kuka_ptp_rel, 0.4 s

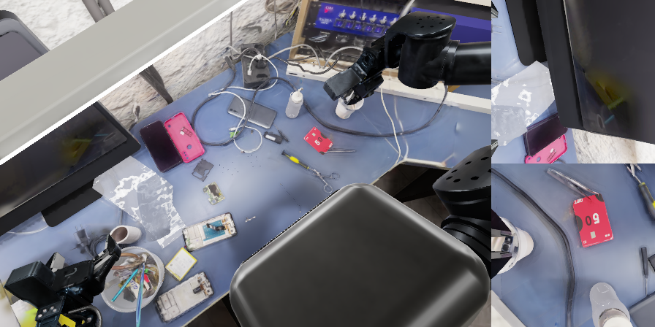R joints -17 -91 46 -119 -3 31 58, 316 -447 125, 0 0 -100, 100 -7 0, 16. L joints 24 15 27 -153 6 74 -37, 360 318 222, 79 -24 -57, -28 -96 2, 107. Camera 162 33 853, 22 -15 -96, -58 -82 0

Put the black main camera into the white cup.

R: PTP_REL {A1 0.19, A2 -1.25, A3 0.40, A4 1.64, A5 -0.92, A6 -2.55, A7 -0.90}
R: GRIP(0.0)
